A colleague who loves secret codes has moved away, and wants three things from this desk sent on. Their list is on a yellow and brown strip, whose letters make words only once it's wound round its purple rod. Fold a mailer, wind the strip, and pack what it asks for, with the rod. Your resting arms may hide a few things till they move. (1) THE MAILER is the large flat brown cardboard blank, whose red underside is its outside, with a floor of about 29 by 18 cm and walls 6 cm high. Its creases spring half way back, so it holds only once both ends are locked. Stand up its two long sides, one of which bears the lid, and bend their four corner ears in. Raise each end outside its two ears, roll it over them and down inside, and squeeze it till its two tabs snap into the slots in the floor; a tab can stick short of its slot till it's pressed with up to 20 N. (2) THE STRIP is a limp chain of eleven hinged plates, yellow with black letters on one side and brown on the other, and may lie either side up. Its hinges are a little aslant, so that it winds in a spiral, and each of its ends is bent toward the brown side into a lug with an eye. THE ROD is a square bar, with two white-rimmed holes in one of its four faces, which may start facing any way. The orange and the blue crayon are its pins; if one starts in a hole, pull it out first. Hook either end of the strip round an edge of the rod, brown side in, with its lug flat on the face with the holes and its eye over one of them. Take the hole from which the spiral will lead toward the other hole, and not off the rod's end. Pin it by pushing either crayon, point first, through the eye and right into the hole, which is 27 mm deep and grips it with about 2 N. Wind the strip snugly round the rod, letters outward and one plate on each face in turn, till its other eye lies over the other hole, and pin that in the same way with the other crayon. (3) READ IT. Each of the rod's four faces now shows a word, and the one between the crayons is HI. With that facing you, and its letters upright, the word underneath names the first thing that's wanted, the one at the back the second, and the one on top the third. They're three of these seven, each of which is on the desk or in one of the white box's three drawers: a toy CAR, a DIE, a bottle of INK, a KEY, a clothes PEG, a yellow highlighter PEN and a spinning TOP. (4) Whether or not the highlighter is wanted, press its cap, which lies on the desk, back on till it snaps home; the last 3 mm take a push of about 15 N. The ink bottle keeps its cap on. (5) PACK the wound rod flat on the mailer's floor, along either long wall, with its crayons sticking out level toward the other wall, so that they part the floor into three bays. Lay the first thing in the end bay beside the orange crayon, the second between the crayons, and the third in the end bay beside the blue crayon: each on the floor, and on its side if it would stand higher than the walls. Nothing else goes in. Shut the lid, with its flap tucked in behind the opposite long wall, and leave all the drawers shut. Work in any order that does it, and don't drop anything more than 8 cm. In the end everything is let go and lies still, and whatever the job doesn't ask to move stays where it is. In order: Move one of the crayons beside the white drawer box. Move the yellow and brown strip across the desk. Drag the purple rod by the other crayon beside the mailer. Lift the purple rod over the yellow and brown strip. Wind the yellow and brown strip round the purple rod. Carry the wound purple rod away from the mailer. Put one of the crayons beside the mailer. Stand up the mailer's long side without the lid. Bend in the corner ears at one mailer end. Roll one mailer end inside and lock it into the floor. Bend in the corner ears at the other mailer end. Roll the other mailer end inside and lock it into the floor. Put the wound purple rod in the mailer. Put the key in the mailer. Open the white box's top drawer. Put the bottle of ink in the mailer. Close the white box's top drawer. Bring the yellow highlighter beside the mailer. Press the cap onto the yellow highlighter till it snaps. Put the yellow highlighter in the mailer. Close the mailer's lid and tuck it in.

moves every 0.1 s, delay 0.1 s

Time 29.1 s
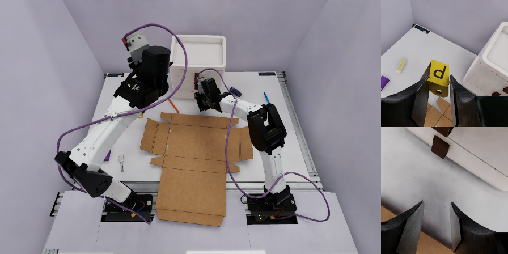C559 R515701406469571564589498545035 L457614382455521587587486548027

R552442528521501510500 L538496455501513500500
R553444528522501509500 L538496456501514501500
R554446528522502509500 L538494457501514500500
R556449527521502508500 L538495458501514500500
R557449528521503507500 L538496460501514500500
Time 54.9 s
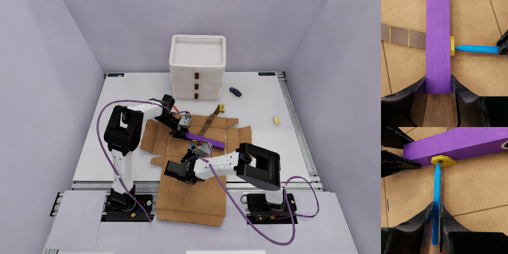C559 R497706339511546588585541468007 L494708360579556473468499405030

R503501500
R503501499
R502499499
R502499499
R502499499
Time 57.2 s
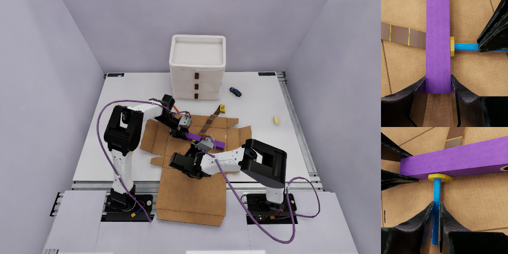C559 R500706345509546588586541470007 L494708360579556473468499405030

R513494520506505498494 L500504493497500501490
R512494518505505498494 L499504493497500501490
R511494516505506498494 L499504493497500501490
R506497509502504499494 L499503496498500500490
R502500502500502500494 L500502499500500500490
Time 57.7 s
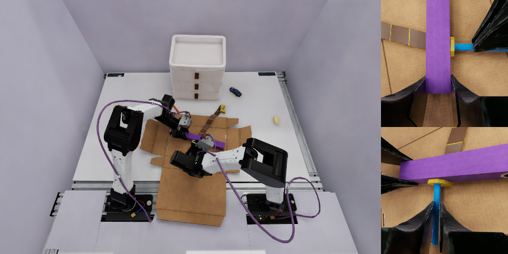C559 R501706346509546588587540471007 L494708360579556473468499405030

R502500502 L500501499
R502500503 L500501500
R502500503
R502500503
R502500503
R502500503
R502500503
R501500503
R501500503
R501500503
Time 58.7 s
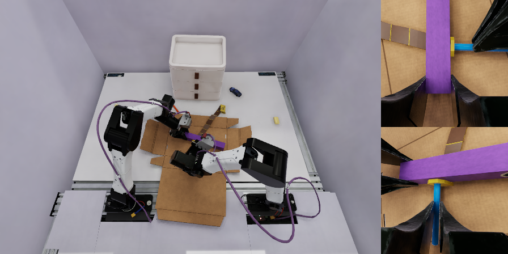C559 R501706346509547588586541470007 L494708360579556473468499405030

R502500502
R502500502
R502500502
R502500502
R502500502
R502500502
R502500502
R502500502
R502500502
R502500502
R502500502501501500516
R502500502501501500516
R501500502501500500514
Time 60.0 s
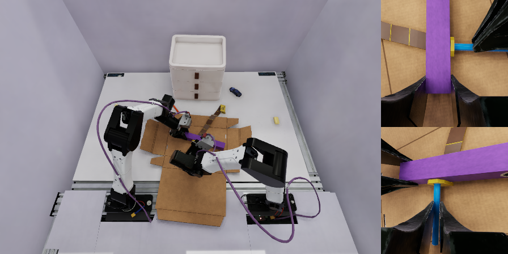C559 R501705347510546588586540469014 L494708360579556473468499405030

R496502496
R491503491497496502500
R492503492497496502500
R493503493497497502500
R493503493497497502500
R494503493497497501500
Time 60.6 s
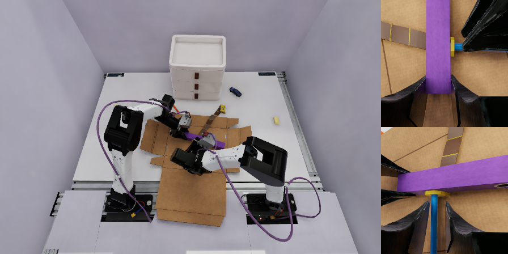C559 R503705349513544589586540468021 L494708360579556473468499405030

R498496492498498501500
R503488493
R509476491
R515464489
R531461491
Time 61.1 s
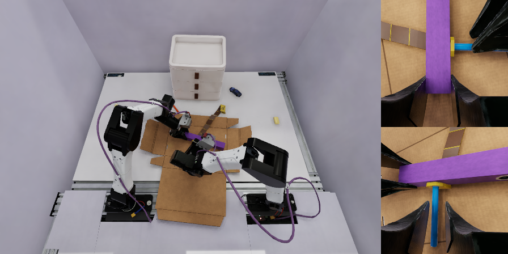C559 R502703346511546588587539469021 L494708360579556473468499405030

R547466495
R560475498 L500492500
R564479500499501497500 L500484500
R543475504491485497540 L500464500
R522472503484468497540 L501445501
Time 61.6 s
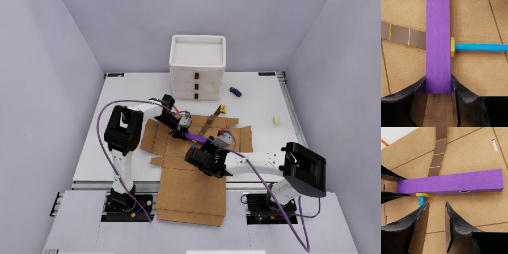C559 R518692343509546588586541470027 L493708359578557472468497405030

R503469502489452496540 L503427506506497497490
R491470499498440495517 L506411511511494494490
R486479495512435492512 L506402517516492492490
R483480496523434492500 L505397524518490490490
R481475500534437493500 L503402531518490490490
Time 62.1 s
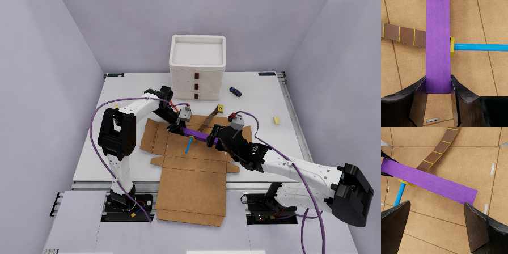C559 R525682345470554578592537510075 L490692360574563477472497404030

R481467504543440495500 L499409534516489491490
R482463506551445496500 L497411536516489491490
R483460507557449497500 L495411537517489491490
R484457506562453497500 L494412537517490491490
R486457507566457497500 L494414536516490491490
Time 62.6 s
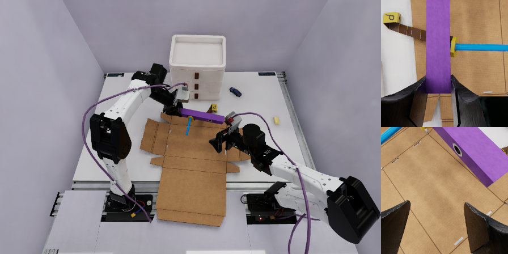C559 R523679349426527561565507576075 L487666375575566499486513402030

R488458506568461497500 L495424532514492492490
R491458504571464497500 L497436528512493493490
R493457502573468497500 L499450519509495493490
R496457500575470497500 L501457512508497493490
R498459499575472494500 L503464506507499492490
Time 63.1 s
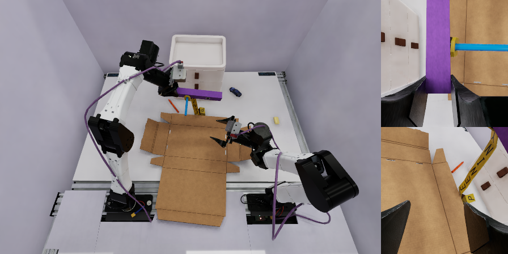C559 R521674354408501539534455583075 L484651385574566512495523403030

R500460499576474492500 L505467504507500491490
R500459501577476491500 L506469503508501491490
R501464502576478491500 L507469504508501491490
R502475502573479492500 L507469505509501491490
R504482502570480493500 L507469505510501490490
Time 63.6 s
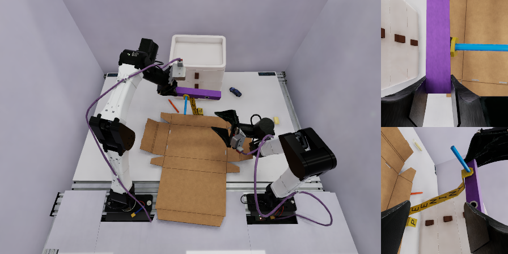C559 R520664356401492506510405529075 L483650385573567512497521402030

R508475519553488495500 L507470505509501491490
R513467534535497498500 L508472503509502491490
R515463543521503501500 L508474500508503492490
R515468547510506502500 L507477498507503493490
R512482538503505502500 L505483497505502495490
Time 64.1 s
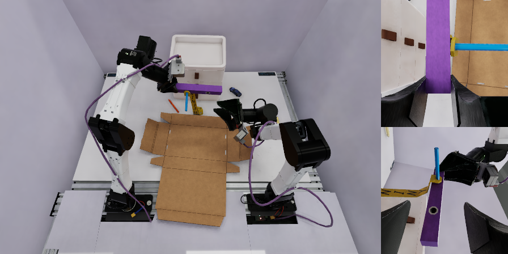C559 R523650367400495494507405470075 L484646387577562516498527404030

R510488528500504501500 L502491498502501498490
R509492517498503501500
R507495512497503501500 L500508501
R507498510497503500500 L499509501497500502490
R506499510497502500500 L499509501497500502490
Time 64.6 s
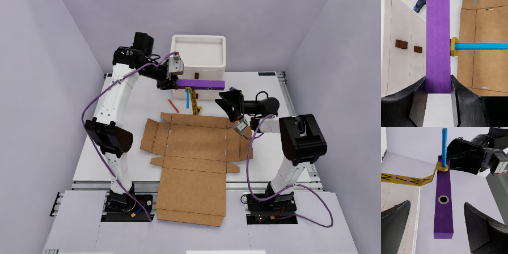C559 R524648372400494496507405468075 L485641386580558517498531405030

R506499510497503500500 L499509501497500502490
R506499509497503500500 L499511501497500502490
R506500508497502500500 L499512501497500502490
R504499506 L499510501
R502498503 L499507501
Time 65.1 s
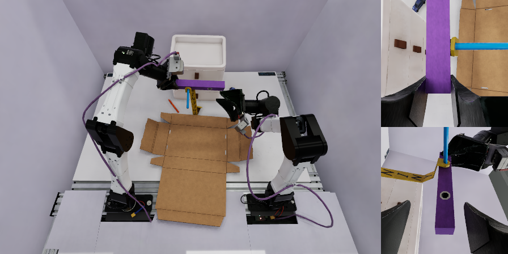C559 R525648374400494497506405470075 L485641386579558517498530405030

L499505500
L499505500
L499504500
L499503500
hold
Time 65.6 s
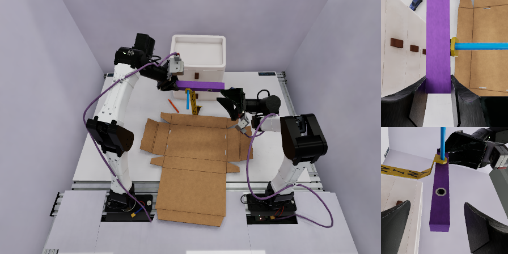C559 R526647375400494498506405471075 L485643386579559516498528404030

hold
hold
hold
L500498501
L500498501
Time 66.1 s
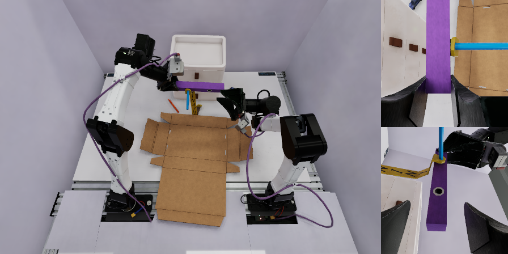C559 R526647374400494498506405470075 L485644386579560516498528404030

L500498501
L500497500
L500497500
L500497500
L500497500
L500498500
R499499506 L500498500
R498497513 L500498500
R496493524 L500498500
R494487534 L500498500
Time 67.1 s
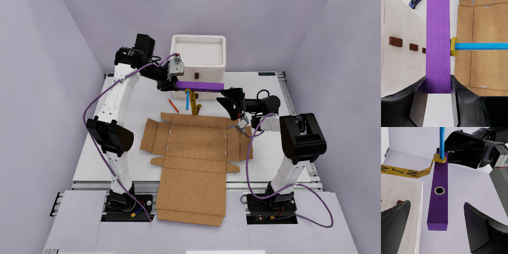C559 R525648376400494498506405471075 L485644386578560516498528404030

R494487531 L500498500
R495490525 L500498500
R496495513 L500498500
R497497508 L500498500
R497497504501500500460 L501498500
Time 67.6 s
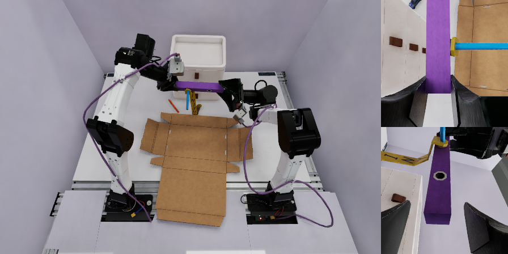C559 R524645385400494498506404472075 L485644386578560516498528404030

R497496503501500501460 L500498500
R497495503502500501460 L500498500
R498495502502500501462 L501498500
R498496502501500500467 L501498499
R499498502500500500471 L501498498
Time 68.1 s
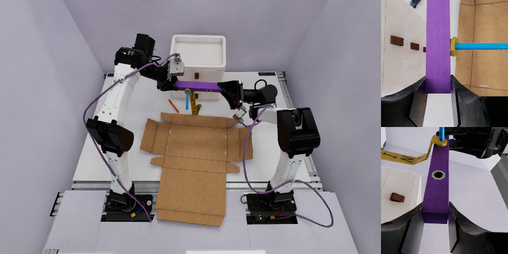C559 R524645386400494498506405470029 L485644387578560517498529404030

R499498502499501500471 L501498498
R500498501499501500471 L501498498
L501498497
L501499497
L502499497
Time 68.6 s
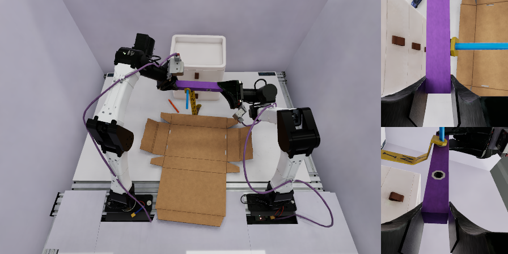C559 R524644386400494498506405469029 L484643387578560517498530405030

L502499497
L502499497
L502499497
L502499497499500499540
L502499497499500499540
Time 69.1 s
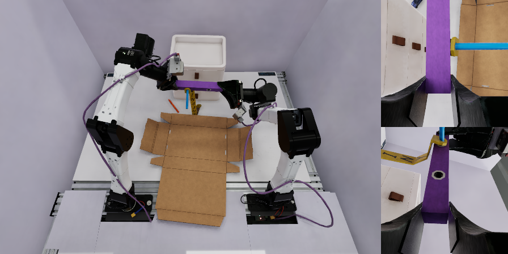C559 R524644386400494498506405469029 L484643387578560517498530405030

L501499497499500499540
R500497496503499500490 L499501499499499501511
R500497495504498500490 L498504500499499501507
R500497494505498500490 L498505501
R500497494505498500490 L498505501
